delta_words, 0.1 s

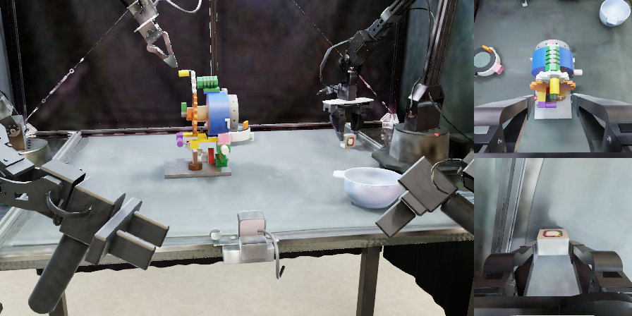R 317 330 1280, 0 100 -1, -91 0 -40, 36. L -148 107 1076, 58 81 7, 13 0 -99, 44. Camera 369, 0 30 95, 100 0 0

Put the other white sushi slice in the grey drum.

R down 1 near 2 tipaway 0 close 36 L tipaway 0 open 1
